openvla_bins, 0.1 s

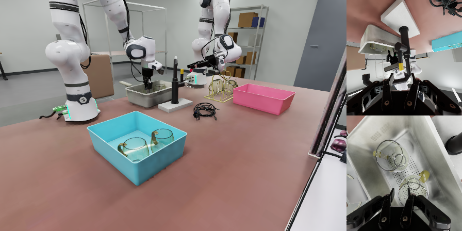R -183 -179 1251, -10 81 57, 41 56 -72, 44. L 110 -315 1148, -95 30 -11, 21 31 -93, 54. Camera 429, 1 -91 -40

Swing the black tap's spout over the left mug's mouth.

127 130 128 128 128 128 128 128 128 128 129 128 129 158
